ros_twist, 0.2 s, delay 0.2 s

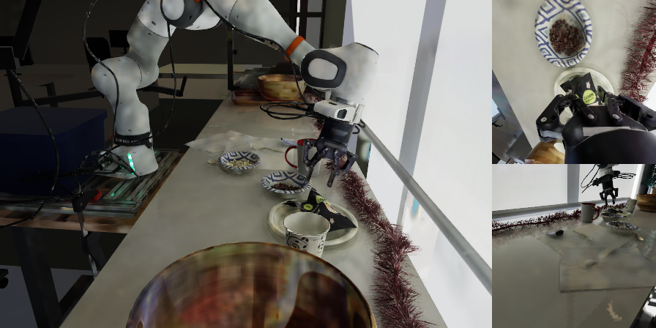R 612 -269 91, -26 -13 -96, 96 4 -27, 55. Camera 509 -1140 477, -10 92 -37, 99 10 0

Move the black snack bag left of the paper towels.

twist: {linear: {x: -0.008, y: 0.001, z: -0.032}, angular: {x: 0.03, y: 0.00, z: -0.01}}
gripper: {position: 0.056}
